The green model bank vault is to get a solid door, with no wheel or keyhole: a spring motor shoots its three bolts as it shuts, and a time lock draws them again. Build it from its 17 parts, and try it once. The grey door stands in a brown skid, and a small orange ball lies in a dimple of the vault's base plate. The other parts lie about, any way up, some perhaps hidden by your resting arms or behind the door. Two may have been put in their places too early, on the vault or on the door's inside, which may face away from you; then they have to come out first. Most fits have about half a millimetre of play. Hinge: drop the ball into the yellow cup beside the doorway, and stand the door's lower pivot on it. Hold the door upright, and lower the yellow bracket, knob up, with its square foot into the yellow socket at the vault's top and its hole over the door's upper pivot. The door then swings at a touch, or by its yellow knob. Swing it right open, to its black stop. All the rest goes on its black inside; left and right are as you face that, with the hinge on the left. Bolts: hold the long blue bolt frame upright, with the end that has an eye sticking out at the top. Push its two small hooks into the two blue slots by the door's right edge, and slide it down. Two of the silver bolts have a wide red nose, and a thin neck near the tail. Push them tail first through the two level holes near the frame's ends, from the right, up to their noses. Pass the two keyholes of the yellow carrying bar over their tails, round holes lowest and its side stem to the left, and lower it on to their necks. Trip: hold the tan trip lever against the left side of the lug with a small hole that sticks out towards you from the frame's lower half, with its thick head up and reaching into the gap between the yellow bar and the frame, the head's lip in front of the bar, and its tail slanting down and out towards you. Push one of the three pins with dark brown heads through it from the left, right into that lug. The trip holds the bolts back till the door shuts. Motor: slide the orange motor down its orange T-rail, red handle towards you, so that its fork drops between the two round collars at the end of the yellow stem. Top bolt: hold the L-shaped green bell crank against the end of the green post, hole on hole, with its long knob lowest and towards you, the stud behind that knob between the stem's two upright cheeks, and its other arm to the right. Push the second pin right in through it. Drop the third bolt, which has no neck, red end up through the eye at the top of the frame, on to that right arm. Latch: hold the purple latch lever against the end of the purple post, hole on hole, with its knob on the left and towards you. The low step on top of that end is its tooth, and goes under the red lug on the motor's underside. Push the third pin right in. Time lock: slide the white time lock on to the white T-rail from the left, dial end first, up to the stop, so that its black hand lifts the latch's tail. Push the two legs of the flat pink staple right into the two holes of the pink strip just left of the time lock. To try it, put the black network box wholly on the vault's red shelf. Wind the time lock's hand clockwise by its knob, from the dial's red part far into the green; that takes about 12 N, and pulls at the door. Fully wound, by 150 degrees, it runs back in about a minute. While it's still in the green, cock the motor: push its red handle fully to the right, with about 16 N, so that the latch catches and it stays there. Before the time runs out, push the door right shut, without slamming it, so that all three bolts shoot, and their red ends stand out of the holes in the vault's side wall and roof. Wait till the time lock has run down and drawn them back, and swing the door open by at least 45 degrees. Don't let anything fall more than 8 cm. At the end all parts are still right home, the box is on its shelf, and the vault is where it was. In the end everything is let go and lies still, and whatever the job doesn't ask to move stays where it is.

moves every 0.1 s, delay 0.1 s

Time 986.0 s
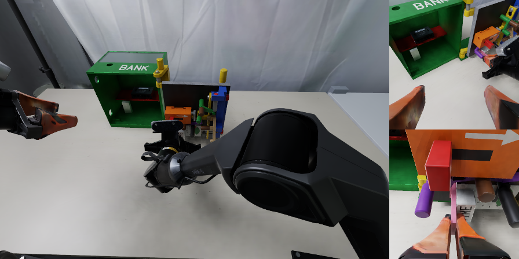C544 R486610356503547588600500497005 L430562329549556567581500441070

R506494505502503502496
R506494504502503502496
R507493506502504502496
R509492507503504502496
R508492507503504501496
R508492507503504502496
R509492507503504502496
R508492507503504502496
R508492507503504501496
R508492507503504501496
R508492507503504502496
R508492507503504502496
R508492507503504502496
R508492507503504501496
R508492507503504501496
R508493506503504501496
R508492506503504501496
R508492506503504501496
R508493506503504501496
R512491510503505501496
R516489514504506501496
R518488515505507501496
R520486517505508501496
R520486517505508501496
R520486516505507501496
R520486516505507501496
R520487516505508501496
R515489512504506501496
R511491509503504501496
R510492509503504501496
R508494507502503501496
R506495505502503501496
R505497504501502501496
R503498502501501502496
R501499500500501502496
R501500500
R500500500500500501496
R499500499
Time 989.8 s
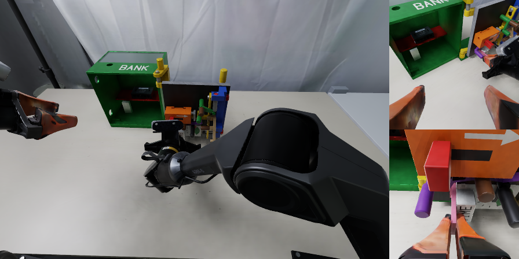C544 R486610356503547588600500497005 L430562329549556567581500441070

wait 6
R500500499500500501514
R500501498500500501506
R500500498500500500509
R498501497
